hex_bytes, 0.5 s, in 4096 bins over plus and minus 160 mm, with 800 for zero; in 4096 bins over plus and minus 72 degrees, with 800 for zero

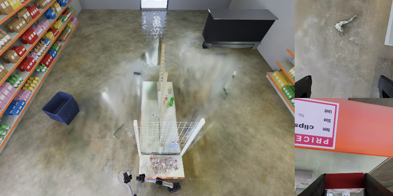R -87 2666 422, -5 85 53, -99 3 -15, 36. L -302 2530 378, -6 91 40, 99 0 16, 68. Camera 2831, 0 79 61, 100 0 0

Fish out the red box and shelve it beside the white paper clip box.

88F8038DE7FB8077FFFFF800800800800800800393
